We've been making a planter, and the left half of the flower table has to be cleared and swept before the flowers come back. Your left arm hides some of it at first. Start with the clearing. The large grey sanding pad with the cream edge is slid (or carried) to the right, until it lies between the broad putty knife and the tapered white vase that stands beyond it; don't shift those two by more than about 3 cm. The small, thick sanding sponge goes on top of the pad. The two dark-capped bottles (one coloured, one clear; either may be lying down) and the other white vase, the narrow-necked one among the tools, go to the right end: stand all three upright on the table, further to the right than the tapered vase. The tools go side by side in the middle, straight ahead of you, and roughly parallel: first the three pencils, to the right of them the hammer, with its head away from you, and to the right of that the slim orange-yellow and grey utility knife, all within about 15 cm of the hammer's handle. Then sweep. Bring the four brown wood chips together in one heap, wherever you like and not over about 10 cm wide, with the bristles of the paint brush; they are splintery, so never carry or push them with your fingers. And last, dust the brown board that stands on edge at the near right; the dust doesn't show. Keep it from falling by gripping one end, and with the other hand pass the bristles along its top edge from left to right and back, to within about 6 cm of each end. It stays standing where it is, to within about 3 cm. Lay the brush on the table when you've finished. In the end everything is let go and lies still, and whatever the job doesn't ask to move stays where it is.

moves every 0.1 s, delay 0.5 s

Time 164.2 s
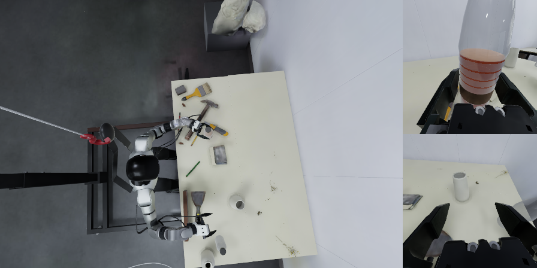C578 R518794193588543519522500402081e441792183 L519805309588493453453501412055e434816320

R493497521501487499500 L499503453501516502490
R493497520501487499500 L498504452500516502490
R496496512501492499500 L498504467500511502490
R496496511502492499500 L497503467501511502490
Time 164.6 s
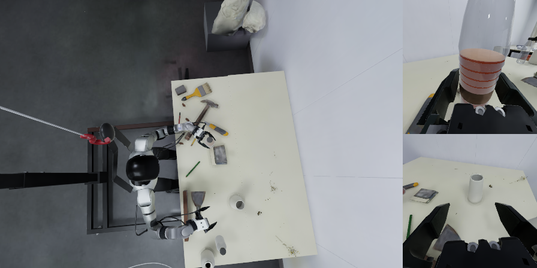C578 R517793203583541537540501408081e441790183 L521806294578493438437501422055e439816317

R494496514502490498500 L496501462501513501490
R492495518502487498500 L495500453501516501490
R495495511501492498500 L497501466501511502490
R495495510501492499500 L495501467501511502490
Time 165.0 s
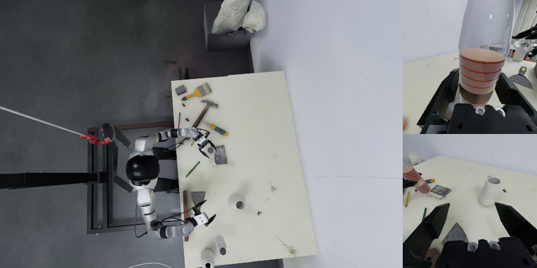C578 R514793211576541551556502417081e441789182 L520806280566494425425501434055e444815314

R493496512501490499500 L493500462501513502490
R491495516502488498500 L490500453501516502490
R494496510502493498500 L493501466501511502490
R494496509502493498500 L492501469502510502490
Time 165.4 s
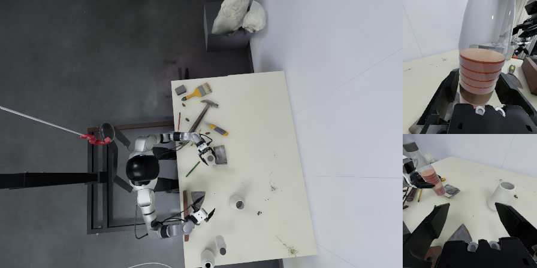C578 R512792218568539562567502426081e441789182 L519806268555496416416501445055e448815311

R494496509502492499500 L492499470502510501490
R494496509502492499500 L491498467501511501490
R495496507502494499500 L492499471501510501490
R497497504501495499500 L493499476501508501490
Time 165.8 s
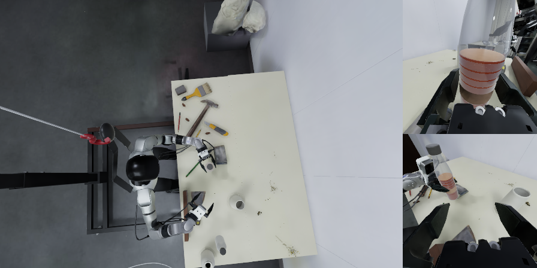C578 R509792224559538571576502436081e442788182 L516806257543497410410500457055e452814308

R498496502501497499500 L495498482501506501490
R499497501501498499500 L495497484501505500490
R499497500502499499500 L495498484501505500490
R498496501502498499500 L495498484500505500490
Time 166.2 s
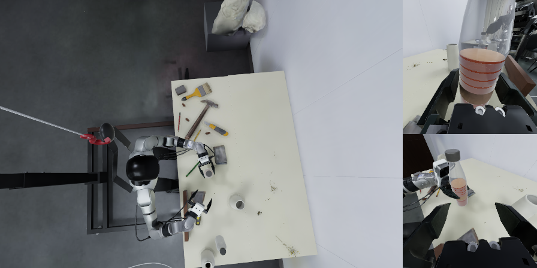C578 R506791228551537578583502445081e443788183 L514806248534499406406499466055e454813305

R499496502502498498500 L495497484500505501490
R499497502501498499500 L495496484500505500490
R499496502501498499500 L495496484501505500490
R500497499 L496497487501504500490
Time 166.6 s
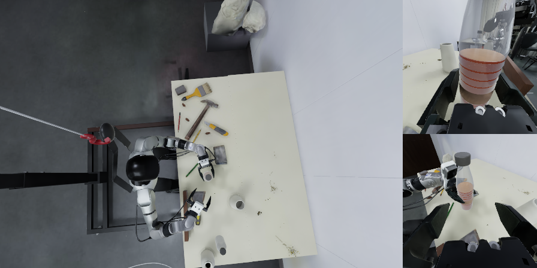C578 R504791231546537581586501450081e443788183 L513807245529501404404499471055e456812303

R501497497 L497498491
R502497496 L497497492
R503497496 L497497492
R503497496 L497497492
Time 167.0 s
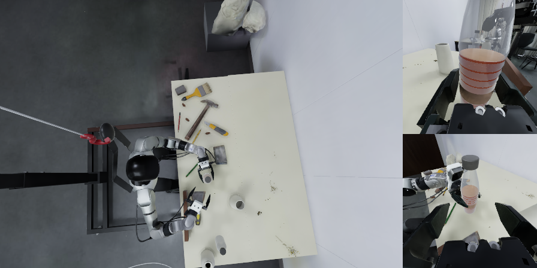C578 R503791233542536583589501454081e444788183 L512807241526501403403499474055e457811302

R503497496 L497497492
R503496496 L497497492
R503496496 L497496492
R503497496 L497496492
R503497495 L498497494
R503497495 L499497496
R503497496 L499497496
R503497496 L499497496
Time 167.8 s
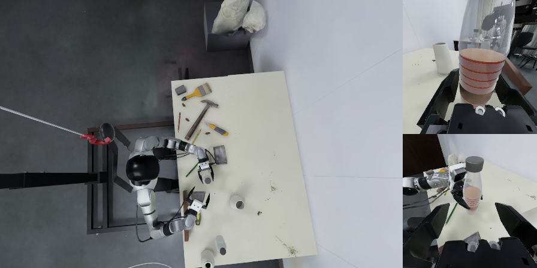C578 R502791233541536584589501455081e444788183 L511807240524502403403499476055e457811301

R503497496 L499498496
R503497496 L499498496
R503497496 L499499497
R502497496 L499499497
R501499498 L499499497
L499499497
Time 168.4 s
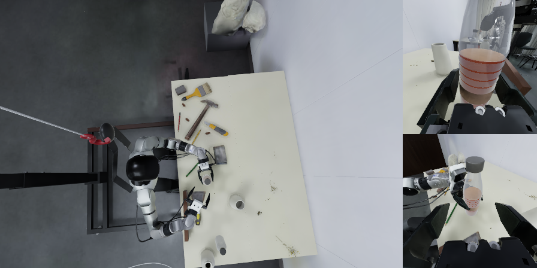C578 R502791233541536584590501455081e444788183 L511806240524502403403499476055e457811301

L499498497
L499498497
L499498497
L499498497
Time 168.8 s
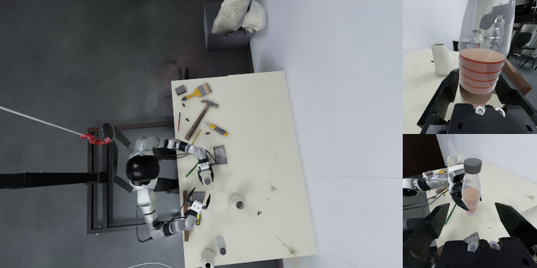C578 R503790232543535583589500454081e444788183 L511806240524502403403499476055e457811301

L499498497
L499498497
L499499497
L499500498
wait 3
R503503506
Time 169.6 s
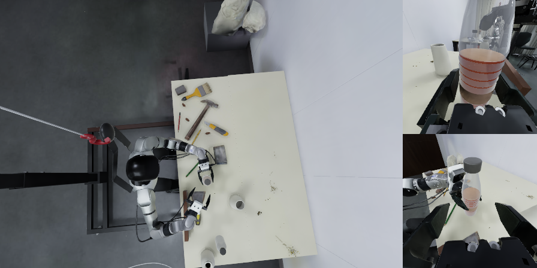C578 R503790232543535583589500454081e444788183 L511806239523502403403499477055e458811301

R506507513
R510513524
R510516528
R507514522
R506512518
R506509516
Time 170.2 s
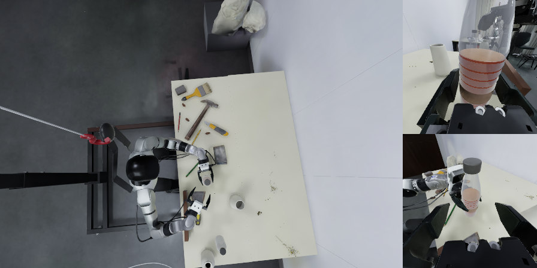C578 R504790234544534583588501453081e445789184 L511806239523502403403499477055e458811301

R506507516
R505507510
R504505509
R504504509
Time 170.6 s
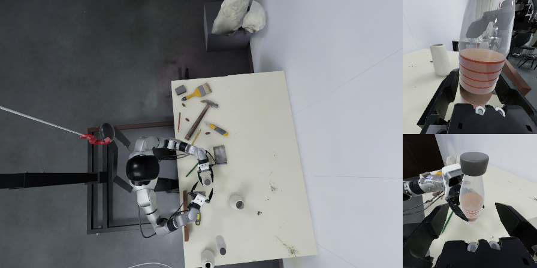C578 R507795241543535583589501453081e450792187 L511806239523502403403499477055e458811301

R503503509
R503503508
R502502506
R502502507
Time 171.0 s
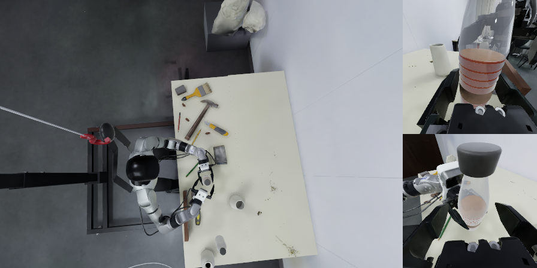C578 R509796245543535583589501454081e453793188 L511806239523502403403499477055e458811301

R503502508
R502501507
R501501504500499499460
R500500502500499499460
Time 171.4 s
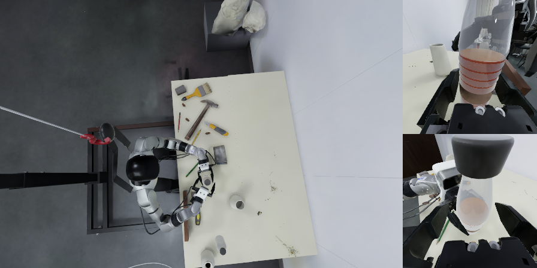C578 R510798248543535583589501454081e455794190 L511806239523502403403499477055e458811301

R500499502500499499460
R499500503500499500460
R499499503500498500460
R499499502500499500460
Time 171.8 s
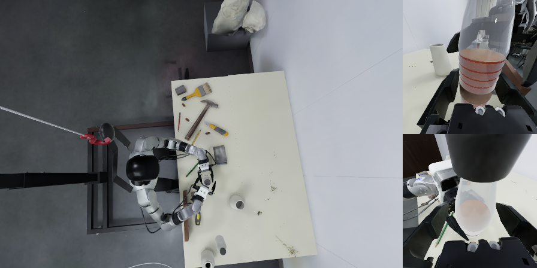C578 R511798249543535583589501454075e456795191 L511806239523502403403499477055e458811301

R499499502
R499499502
R498499502
R498499502
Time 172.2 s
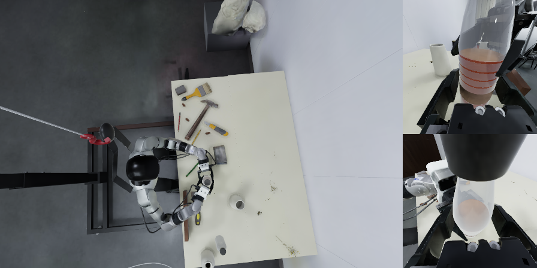C578 R512798249544535583588501453054e456795191 L511806239523502403403499477055e458811301

R498499503
R498499502
R498499502
R498499502
R498499502
R498499502
R498499502
R499499502
R499499502
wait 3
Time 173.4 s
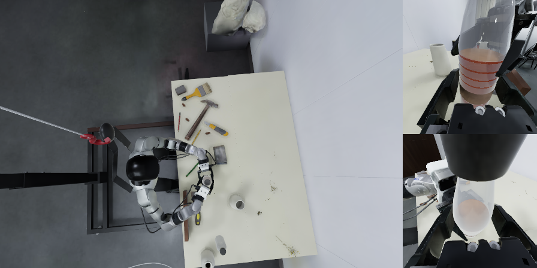C578 R512799249544535583588501453054e456795191 L511806239523502403403499477055e458811301

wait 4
L500499500499500500528
L500499500499500500528
L500500500500500500523
R503497498 L501504502501499502506
R503497498 L501504502
R503497498 L500505502
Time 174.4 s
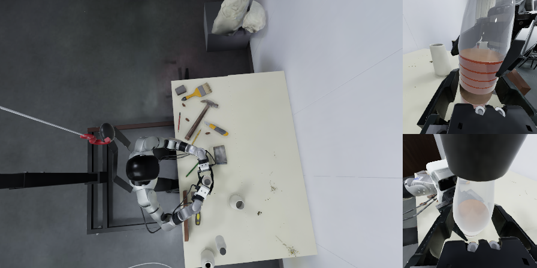C578 R512799249544536583588501453054e456795191 L511806239523502403403499477056e458811301

R503498498 L501505502
R503498498 L501505502
R503498498 L501506503
R503498498 L501506503
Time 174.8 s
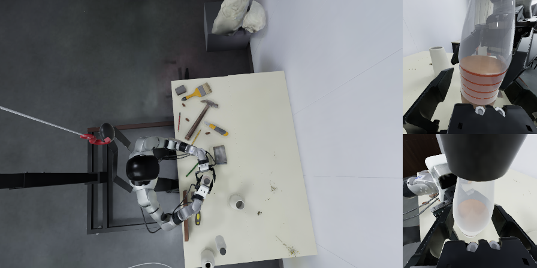C578 R511799250542536583589502455054e456795191 L511805238522500402402501478080e458811300

R503498498 L501506503
R503498498 L499506511
R503498498 L497506519
R506498494500503499490 L494505531
